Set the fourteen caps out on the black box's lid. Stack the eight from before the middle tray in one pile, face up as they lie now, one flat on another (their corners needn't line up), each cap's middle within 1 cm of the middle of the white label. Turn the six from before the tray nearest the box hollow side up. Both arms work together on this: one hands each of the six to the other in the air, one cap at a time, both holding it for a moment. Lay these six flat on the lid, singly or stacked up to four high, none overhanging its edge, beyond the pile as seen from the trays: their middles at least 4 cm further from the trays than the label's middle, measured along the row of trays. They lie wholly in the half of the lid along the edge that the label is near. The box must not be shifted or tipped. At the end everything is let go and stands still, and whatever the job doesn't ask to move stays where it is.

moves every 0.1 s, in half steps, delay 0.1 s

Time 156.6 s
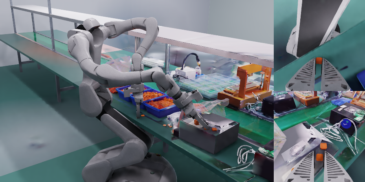C520 R594683614568573499499499400031e456620623 L499716715503600501493500600019e520559755

R500492500 L499492498
R497478503504500501500 L498476494
R491466505508500499500 L497460491
R470456524530502500500 L505446483503494501500
R450456537549504499500 L512436474501490504500
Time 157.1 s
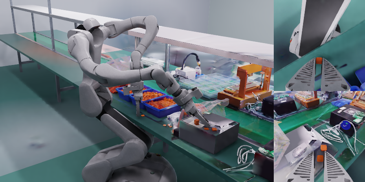C520 R593677615569572503499505400031e455619622 L499710713503600500493500600020e519555756

R422470549570504500500 L522430460502474510500
R407478559584504502500 L529426451503458514500
R398488558588506502500 L535426445502446516500
R398492560588508502500 L535428445503442520500
R396508561590510502500 L539428448503438520500
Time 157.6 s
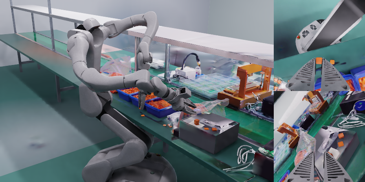C520 R574663631572550548496572431031e439626617 L506690700490599501458495591020e518548762

R399518562590512502500 L536430447503436520500
R401532561590516502500 L537430448504436522500
R403536562590518502500 L537432448504438522500
R404540571592518501500 L535432449506438521500
R407534572591520499500 L533432450506438521500
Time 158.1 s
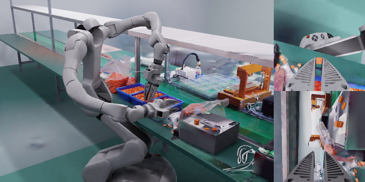C520 R554663645580507560495600496031e417642624 L514673687475596493421483559020e518548762

R409530573593520498500 L529438456503446520500
R409528573593520498500 L524446461502452518500
R410524575594520500500 L512466474502468512500
R409522578596520500500 L503482486503482508500
R416512575589518498500 L495494493501494504500
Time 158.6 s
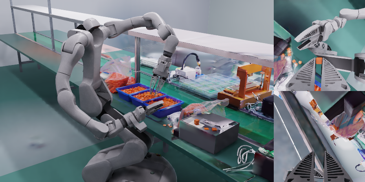C520 R533667662588465532504572569031e396656651 L521660677467593483407471524020e517547758

R427506569582518498500 L492500496
R451492547559514498500 L489500500
R470484534540510498500 L489500500
R488480513521506499500 L489500500
R496490506509502501500 L489500500
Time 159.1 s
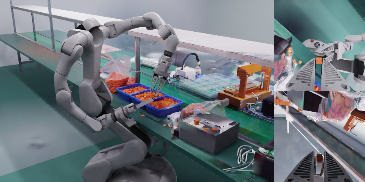C520 R521665675589454501514529595031e387658675 L522659677467593483407471523020e517547758

L492500501
L496500499e495494493
Le495494493
L505498496
L503498497
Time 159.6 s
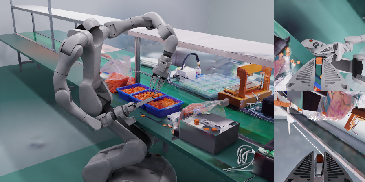C520 R520664675589454500514527595031e385657676 L520659677465592484408469523020e516547757

hold
hold
hold
hold
R501490504500502500500
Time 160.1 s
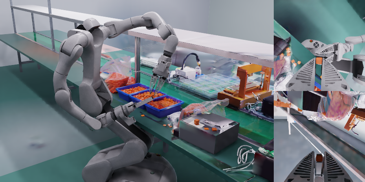C520 R520665675589454499514526595031e385657677 L521659677466592483407470523020e516547757

R502482506497504499500
R504480505
R505482502
R504486501
R503490497
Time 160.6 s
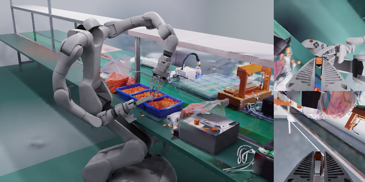C520 R521661677589454499515527595031e383656678 L520659677466592483408470523020e516547757

R502494495500502500495
R502496495500502500495
R502498493500500500494
R501498496500500500494
R499498498500500500494
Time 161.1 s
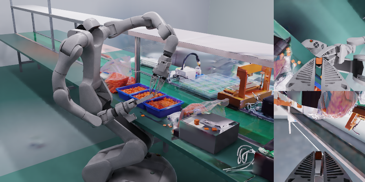C520 R522660677589454498516527595023e382656678 L521659677466592483407470523020e516547757

R500498500500500500494
R500498500500500500494
R501498502500500500495
R501498502500500500495
R500498500500500500507
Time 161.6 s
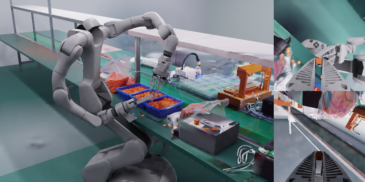C520 R522660676589454498516527595021e382656678 L521659677466592483407470523020e516547757

hold
L500500500501500502514
R500500500499500498508 L500500500501500502514
L501502502500500500508
L501504504
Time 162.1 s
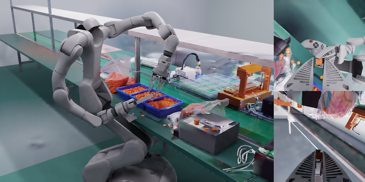C520 R521660677589454498516527595021e382656678 L520659677465592483408469523032e516547757

L503502501
hold
hold
hold
R498504501
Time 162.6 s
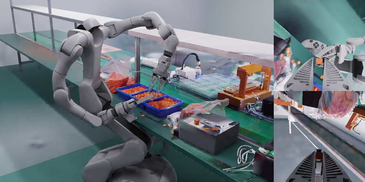C520 R522660676589454498516527595021e382656678 L521659677465592483408469523032e516547757

R497508499
R497520492496498501500
R497530486492498501500
R520528467469492503500 L497508510501504497495
R543520455448488504500 L495518517501510496495
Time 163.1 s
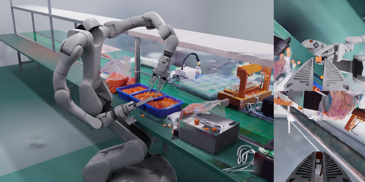C520 R521664675589454502514532594021e385657674 L520660677465592484408469523031e516547758

R567508440425484504500 L487550547501530485504
R583504436412480504500 L478578574500548477506
R592494426408480504500 L464598596501564472500
R596492423406480504500 L461608605502570470500
R596488423406480504500 L455610610502574470500
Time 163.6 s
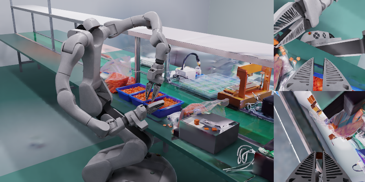C520 R541667661585478547498589546021e402653644 L515681697482598498422487561032e518548764

R597484420406480504500 L455610610500574470500
R598482424407480502500 L459606598499566475500
R596478429407480502500 L463600586501556478500
R597476427407482502500 L475580554500536487500
R596476425409482501500 L484566533500518494500e511546483
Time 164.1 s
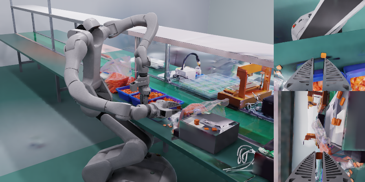C520 R561668646576524561491596473021e425639622 L509706719504600503459499591032e520552765

R594482419409486501500 L497542514501506496500
R595484415408490499500 L495524508
R589496421410490498500 L500508500
R587500424410492498500 L504502499
R581504430420494497500 L504502499
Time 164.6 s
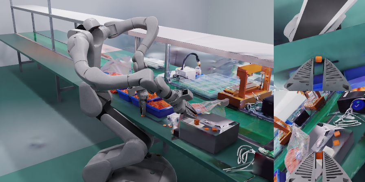C520 R581673625568567529495544410021e448621617 L507713723506600503464499593032e521558762

R573508444428494496500 L504500499
R549516465453496498500
R531516487474496499500 L504500499
R514516491489498500500
R506510500
